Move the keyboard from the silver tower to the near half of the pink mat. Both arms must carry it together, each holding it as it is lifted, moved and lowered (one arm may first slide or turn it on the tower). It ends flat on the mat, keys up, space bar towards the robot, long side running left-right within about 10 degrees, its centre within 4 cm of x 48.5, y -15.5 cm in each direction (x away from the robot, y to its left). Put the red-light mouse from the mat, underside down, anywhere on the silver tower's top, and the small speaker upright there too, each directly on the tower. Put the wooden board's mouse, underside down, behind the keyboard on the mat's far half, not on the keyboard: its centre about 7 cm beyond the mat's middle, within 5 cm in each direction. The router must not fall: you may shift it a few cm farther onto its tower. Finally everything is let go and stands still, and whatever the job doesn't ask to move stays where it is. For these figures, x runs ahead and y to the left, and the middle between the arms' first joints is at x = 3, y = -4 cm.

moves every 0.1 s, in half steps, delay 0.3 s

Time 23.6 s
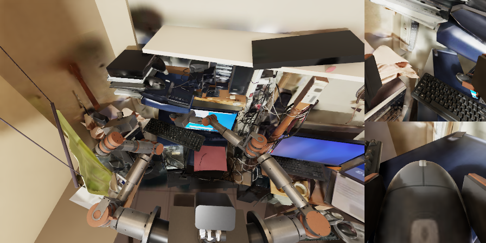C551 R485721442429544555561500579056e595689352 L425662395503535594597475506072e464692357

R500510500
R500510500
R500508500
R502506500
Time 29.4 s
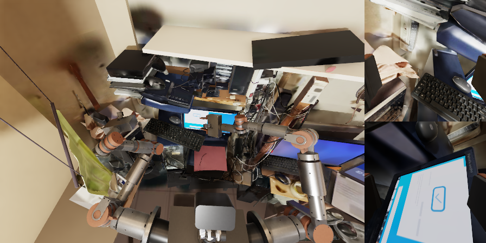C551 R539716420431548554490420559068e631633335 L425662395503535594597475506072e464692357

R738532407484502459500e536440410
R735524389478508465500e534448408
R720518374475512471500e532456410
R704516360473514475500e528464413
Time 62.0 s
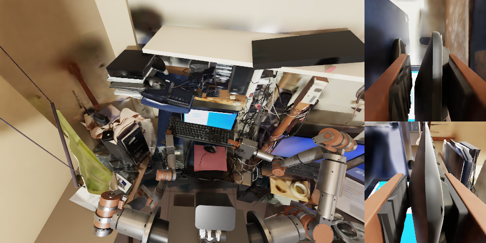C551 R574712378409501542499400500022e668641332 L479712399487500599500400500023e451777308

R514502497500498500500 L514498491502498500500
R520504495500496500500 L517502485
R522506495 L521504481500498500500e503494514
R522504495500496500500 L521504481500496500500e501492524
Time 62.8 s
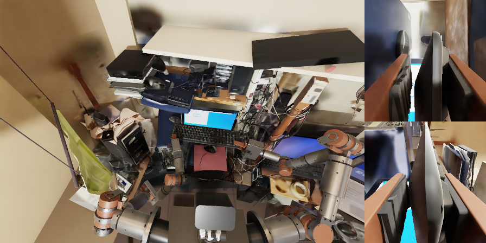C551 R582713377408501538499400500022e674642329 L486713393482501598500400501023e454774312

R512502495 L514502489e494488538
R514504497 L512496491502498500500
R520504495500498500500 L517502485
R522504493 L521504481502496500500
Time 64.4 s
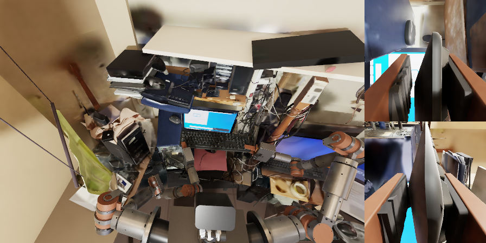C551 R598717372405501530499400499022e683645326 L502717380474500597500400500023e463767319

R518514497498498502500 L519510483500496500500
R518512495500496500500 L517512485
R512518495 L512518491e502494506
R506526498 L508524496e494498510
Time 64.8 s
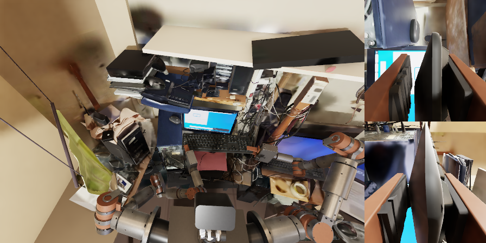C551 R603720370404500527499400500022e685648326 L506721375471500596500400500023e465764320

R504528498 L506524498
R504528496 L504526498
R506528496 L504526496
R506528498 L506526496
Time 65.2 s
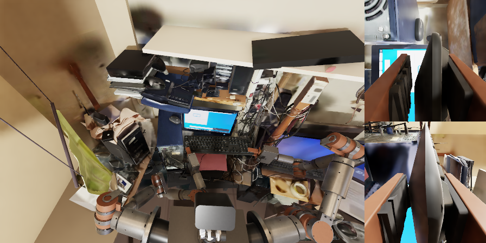C551 R605724370404501526499400499022e686651328 L508725374470500595500400500023e466764320

R504528496 L506528498
R504526496 L504526498
R502528498 L502526498
R500528500 L502528500
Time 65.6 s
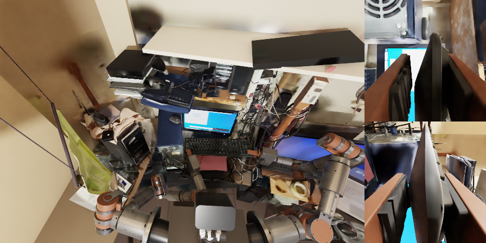C551 R606730369404501526499400499022e687656330 L509730374470500596500400500023e464766318

R500528500 L500528500
R500528498 L500526498
R500528498 L500526500e493516474
R500528500 L500528500e493518470
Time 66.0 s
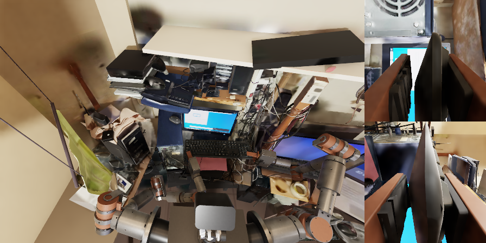C551 R606736369404501526499400499022e687661333 L509736373470500595500400500023e462768316

R500530500 L500532498
R500530500 L500528500
R500516498 L500516500
R500516498 L500516500e497510478
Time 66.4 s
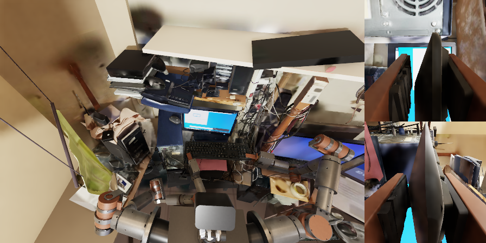C551 R607743369404501527499400500022e687667336 L510743373471500596501400501023e460772312

R500524500 L500524500e495514472
R500530500 L498530498
R500528500 L498528498
R500528498 L500528500
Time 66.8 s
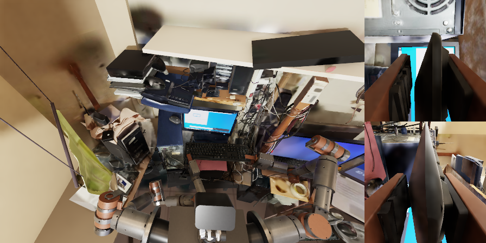C551 R607747369404501527499400500022e687671338 L510748373471500596500400501023e459773309

R500528498 L500528500e497510474
R500528500 L500528500e497512470
R498530498 L500530498
R498518498 L500516500
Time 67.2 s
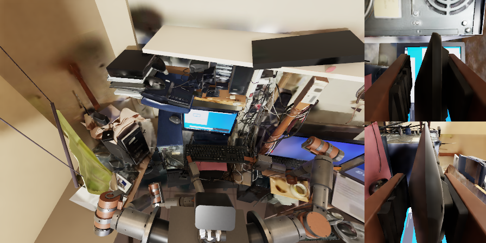C551 R607753369404500527499400499022e686677340 L510753374471500596501400500023e458775306

R500516500 L500516500
R500524500e504524502 L498524500
R500528498 L500528500e499508472
R500528500 L500528500e500508468
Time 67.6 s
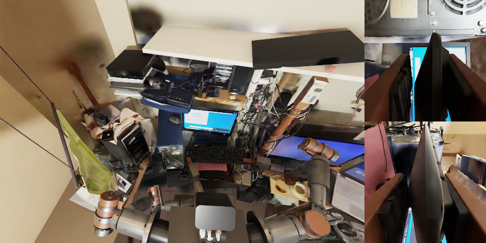C551 R607757369404501527499400500022e686681341 L510758373471500596500400501023e457777303

R500530500 L498530498
R500528498 L500526498
R500528498 L500526498
R500528500 L500528500
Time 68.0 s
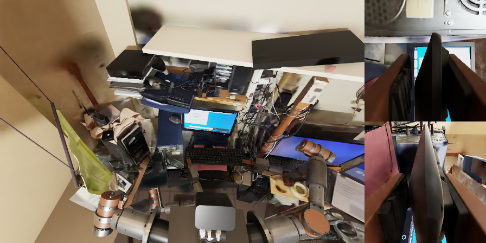C551 R607763369404501527499400500022e685687342 L510764373471500596500400501023e456779299

R500516498 L500516500e503504478
R500518498 L500516500e503504476
R500526500 L498526498
R498528498 L500526500
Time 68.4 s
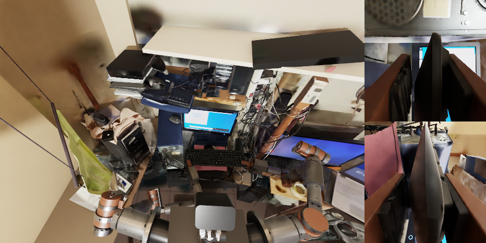C551 R607769369404501527499400499022e684692343 L510769373471500596501400500023e455779297

R498528498 L500528500
R500528500 L500528500
R500528498 L500526500e505502480
R500528498 L500526500e505502478
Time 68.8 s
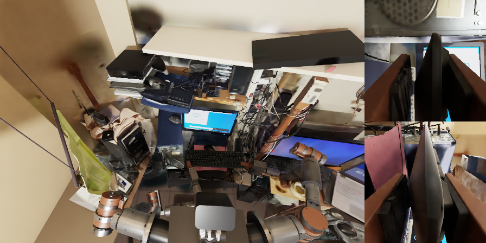C551 R607774369404501526499400499022e683697344 L510774373471500596500400500023e455780294

R500528500 L498530498
R500518498 L500516498
R498514498 L500512498
R500518500 L500518500
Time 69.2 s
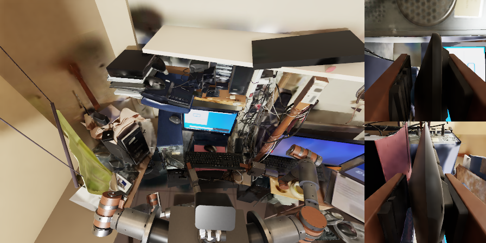C551 R607780369404501526499400500022e682702345 L510780373471500596500400501023e455780291

R500520500 L500520500
R500518498 L500518500e507498484
R498516498 L500514500e507498484
R500516500 L500514498
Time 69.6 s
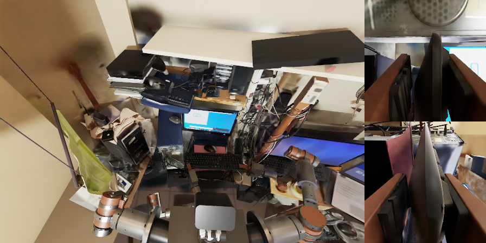C551 R607783369404501526499400499022e681706345 L510784373471500596500400500023e455780291

R500514500 L500512500
R498512498 L500512500
R500510500 L500510500
R500508500 L500508500
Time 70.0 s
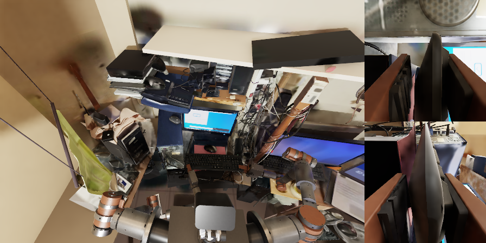C551 R607787369404501526499400500022e680710345 L510787373471501596500400501023e456780288

R500508500 L500508500
R500508500 L500508500
R500508498 L500506500e508498490
R500506500 L500504500e507498488
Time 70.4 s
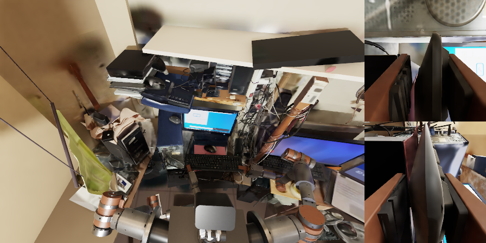C551 R607789369404501526499400500022e679712345 L510789373471501596500400501023e456780288

R498504500 L500506498
R498506500 L500506500
R500506500 L500504500
R500504498 L500504500
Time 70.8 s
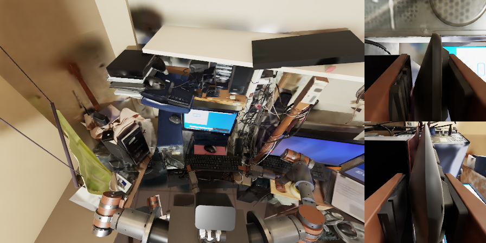C551 R607790369404501526499400500022e679713345 L510791373471500596500400501023e456780287

R500504500 L500504500
R500504500 L500504500
R500504498 L500504500
R498504500 L500504500
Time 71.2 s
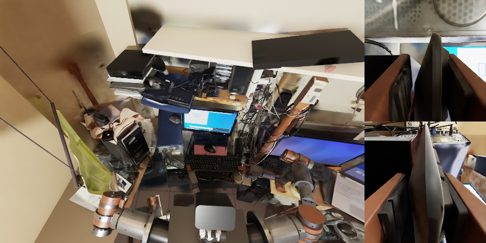C551 R607791369404501526499400500022e678714345 L510792373471500596500400501023e457780287

R498504500 L500504500
R500504500 L500504500
R500506500 L500504500
hold
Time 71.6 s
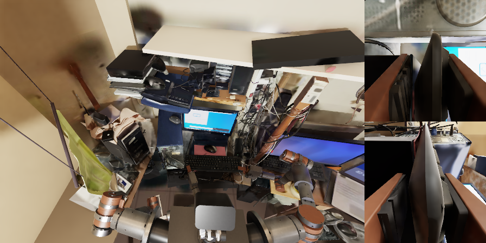C551 R607792369404501526499400500022e678715344 L510793373471501596500400501023e457780287

hold
hold
hold
R500500500500500500540 L502500500502498500540
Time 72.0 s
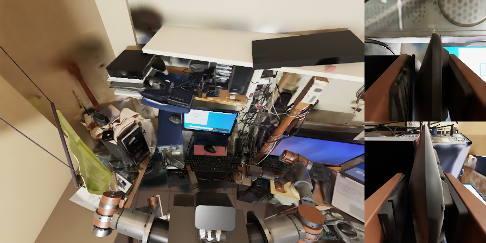C551 R607793369404500526499400499022e678716344 L510793373471500596500400501023e457780287

R500500500500500500540 L500500500500498500540
R500500500502500500524 L500500500500500500524
hold
hold
hold
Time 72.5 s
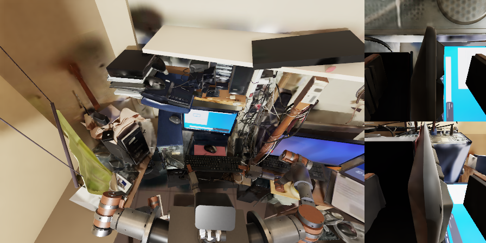C551 R606793369404500526500400500063e678716344 L510793373471500596500400500064e458780287

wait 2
R512500497 L503500488
R524500493 L507500476
R526500493 L509500474
R526500493 L509500474
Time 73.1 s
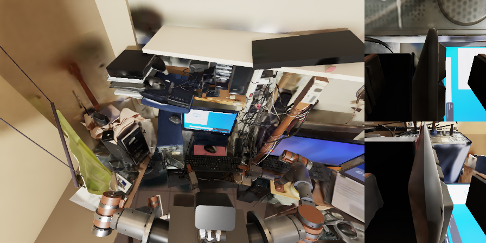C551 R606793369404500526500400500066e678716344 L510793373471500596500400500066e458780286

R528502493 L509500474
R528502493 L509500474
R526502491 L509502474
R528500493 L509502474
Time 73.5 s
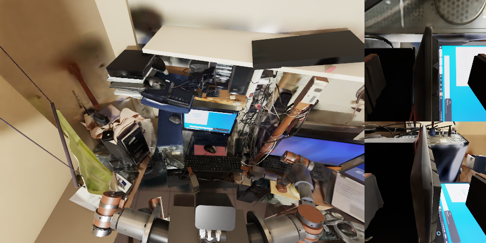C551 R611793367403499526501400500066e680716343 L512793367470500596500400499066e459779284

R518500495 L507498484
R520490493 L507486488
R528478493 L507476484
R517462483 L506460492
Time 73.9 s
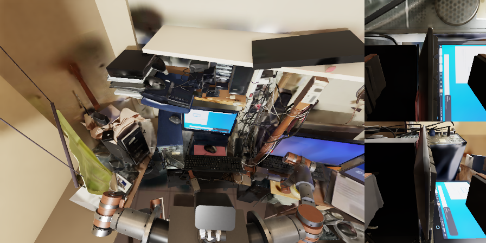C551 R617793366404500526501400500066e682716341 L513793362470500595500400500066e460779283

R503448472 L502446498e495504478
R500442464 L500444500e497504470
R498440458 L496450498
R499466478 L498472500
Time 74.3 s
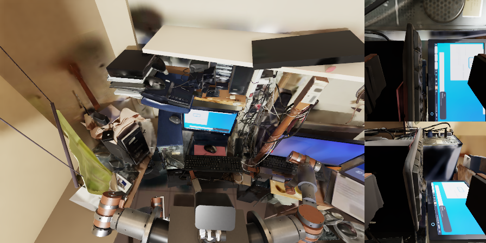C551 R621785361403500526500400500066e687709340 L515784360471499596500400499066e460779285

R502492498 L500494500
hold
hold
hold
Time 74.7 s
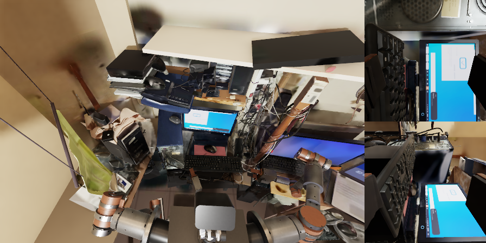C551 R621778356404500526500400500066e690701338 L515777359471499596500400499066e459780283

L497460524500506500495
L494420548498510500495
L488406553500510498490
L490402549500510498490
L490402535495500486492
L489398523493490474494
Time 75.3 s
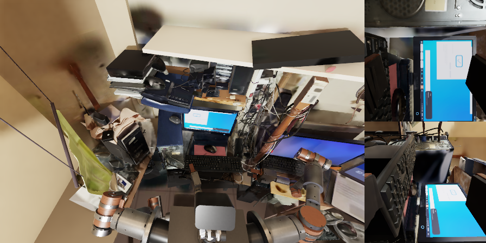C551 R621778356404500526500400500066e690701338 L514767365476500597500400500060e458780286

L495394514491486470500
L494392510489486469500e559418651
L496382510493488468500
L495378512495488468500
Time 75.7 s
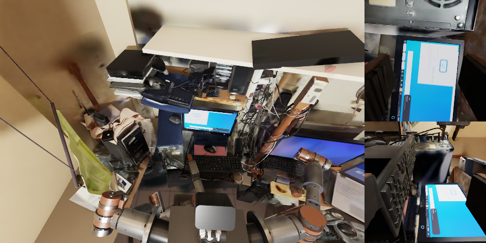C551 R621778356404500526500400500066e690701338 L511745372473508596488401505050e463774296

L479392515497484470500
L467402518499482472500
L451422518497480470500
L437434521497476472500
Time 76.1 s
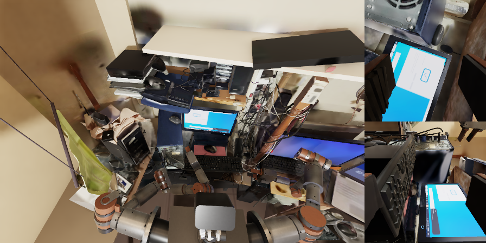C551 R621778356404500526500400500066e690701338 L508720375465524591461408510050e474751327

L433442521497476474500e514466509
L433442521499476472500e516468503
L433446519497476472500
L433444521497476472500
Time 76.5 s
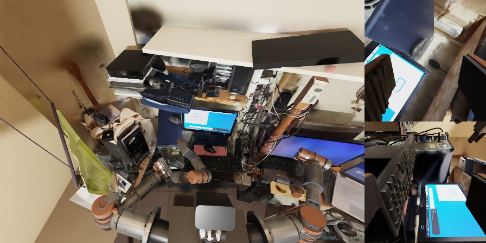C551 R621778356404500526500400500066e690701338 L495705379456535583442419503050e478736337

L431442521497476472500e511446518
L431442521497476472500e513444511
L433446519495476472500
L433442521497476474500
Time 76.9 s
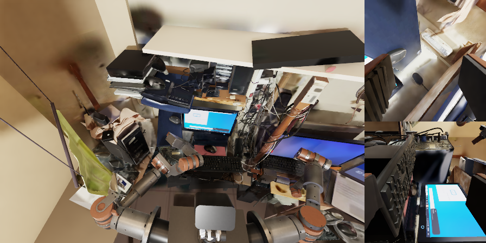C551 R621778356404500526500400500066e690701338 L479693384451547573426433493050e479725341

L433440521499476474500e497428520
L431442521497476472500e499424514
L433446519495476470500
L433442519497476472500
